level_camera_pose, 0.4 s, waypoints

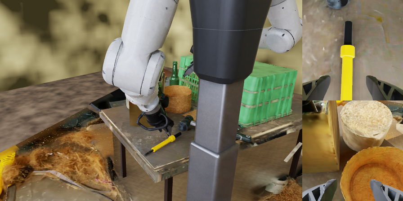R 186 315 1217, -67 73 15, 20 -1 98, 42. L 54 469 874, 37 85 38, 72 0 -70, 43. Camera 539, 0 35 93, 100 0 0
R547579554433573515520499598042 L513617469537585538572500430043

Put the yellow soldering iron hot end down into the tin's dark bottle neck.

R547579554433573515520499598043 L517627473537585538572500430043
